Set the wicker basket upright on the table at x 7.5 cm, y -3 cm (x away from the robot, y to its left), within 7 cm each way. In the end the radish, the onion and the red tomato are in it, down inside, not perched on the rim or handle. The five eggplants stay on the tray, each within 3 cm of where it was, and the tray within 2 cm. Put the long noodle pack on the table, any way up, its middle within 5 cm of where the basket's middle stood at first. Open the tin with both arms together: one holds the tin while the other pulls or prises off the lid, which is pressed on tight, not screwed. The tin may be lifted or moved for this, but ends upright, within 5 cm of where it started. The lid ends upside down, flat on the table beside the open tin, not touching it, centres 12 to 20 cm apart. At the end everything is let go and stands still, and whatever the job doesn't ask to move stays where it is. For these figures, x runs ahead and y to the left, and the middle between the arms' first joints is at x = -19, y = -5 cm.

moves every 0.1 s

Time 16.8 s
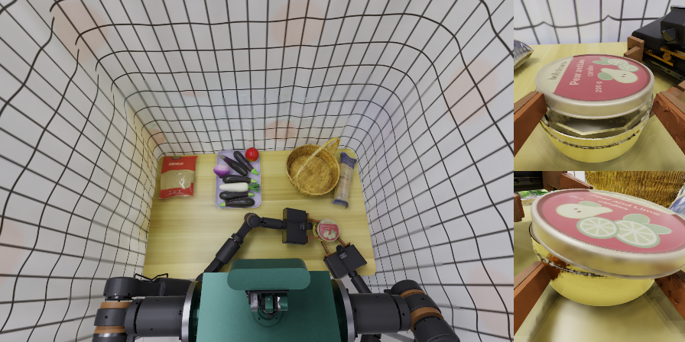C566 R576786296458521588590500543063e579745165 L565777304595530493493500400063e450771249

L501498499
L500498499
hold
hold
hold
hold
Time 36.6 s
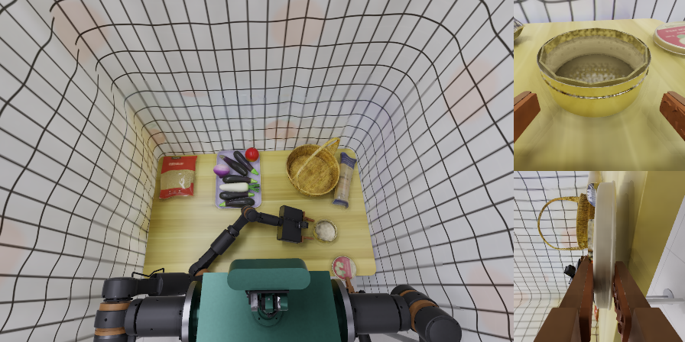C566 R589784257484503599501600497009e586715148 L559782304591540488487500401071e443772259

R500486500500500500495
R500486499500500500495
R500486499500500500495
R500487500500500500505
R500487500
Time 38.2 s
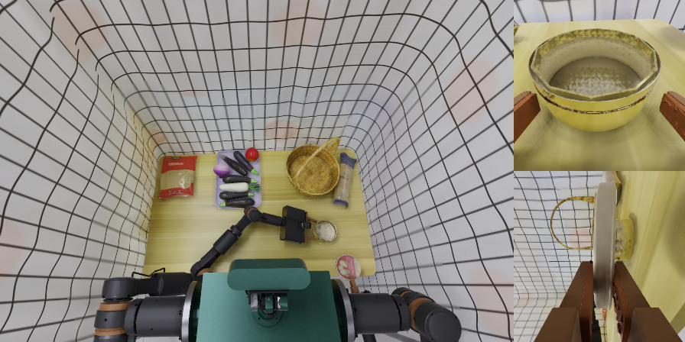C566 R589771257484503599501600497009e585704146 L563783304591540487487499401071e445771260

L512500497
L512499495
L512499494
L511500494
L511500494
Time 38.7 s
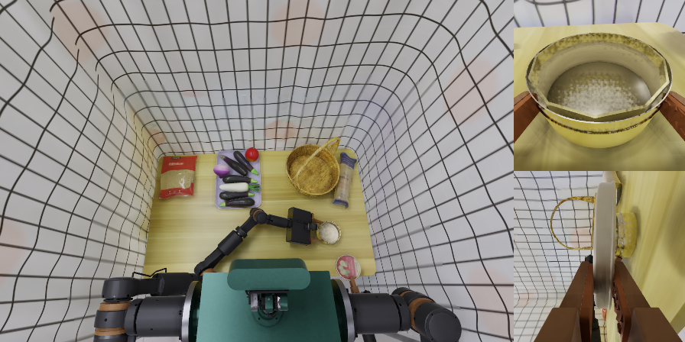C566 R589771257484503599501600497009e585704146 L569783302591539488487499401071e449769259

L511500494
L511499494
L511499494
L512500494
L512500494e502497505
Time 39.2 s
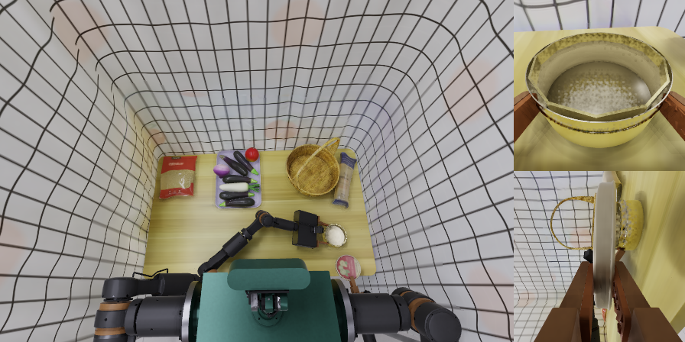C566 R589771257484503599501600497009e585704146 L576783299591539488487499401071e452767259

L511499494e501497507
L511500495
L511500495
L511499494
L501499497
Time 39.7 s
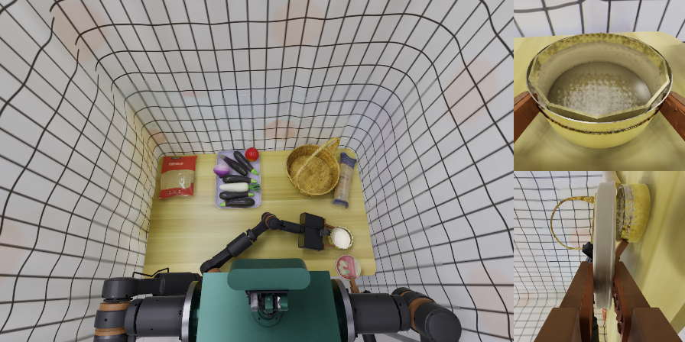C566 R589771257484503599501600497009e585704146 L581782297591539488487500401071e454765260

L491498500
L493499501e491504505
L494497501e491503507
L491494502
L492491501
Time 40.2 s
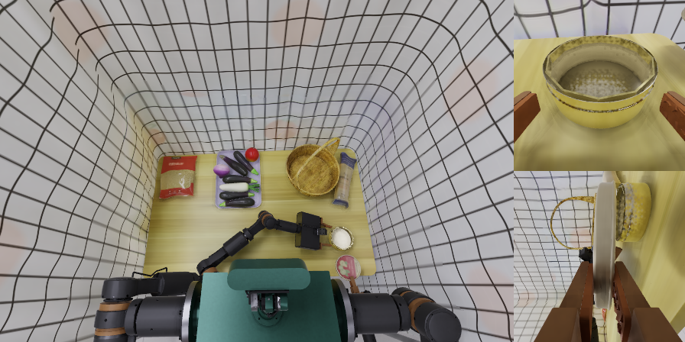C566 R589771257484503599501600497009e585704146 L577780297591539488487499401071e451767261

L494489501
L495488501
L496488501
L496488501501500501477
L496488501501500500477
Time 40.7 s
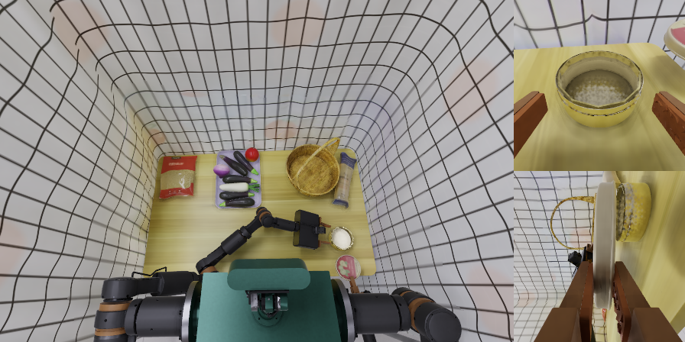C566 R589771257484503599501600497009e585704146 L574773298591540488487500401057e450767262

L498493501500500500486e495500507
Le496500506
hold
hold
hold
L492502506e495502502
